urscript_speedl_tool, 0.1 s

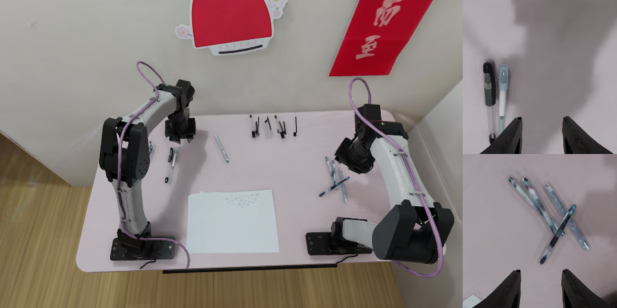R 356 776 390, 4 99 16, 81 6 -59, 31. L -181 843 522, 0 100 -1, 99 0 10, 30. Camera 934, -1 88 48, 100 1 0

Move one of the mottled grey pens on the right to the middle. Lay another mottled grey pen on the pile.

speedl(in_tool([-0.016, 0.002, 0.038, -0.05, -0.06, 0.27]), a=5) # right
rq_move(170) # right
speedl(in_tool([-0.015, 0.108, 0.008, 0.01, -0.02, -0.13]), a=5) # left
rq_move(171) # left
